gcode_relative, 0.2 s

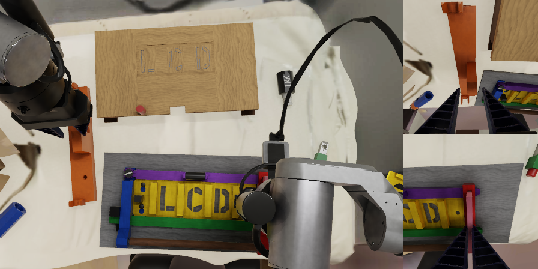R 236 -139 61, 0 -5 -100, -4 -100 5, 8. L 372 225 75, -25 -4 -97, 10 -100 2, 39. Camera 304 1 749, 10 -3 -100, 0 -100 3

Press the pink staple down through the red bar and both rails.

T1 G91 G1 X-0.4 Y-0.4 Z-6.0 A0.0 B0.0 C0.0 S0.0
T2 G91 G1 X0.0 Y0.0 Z0.0 A0.0 B0.0 C0.0 S39.7
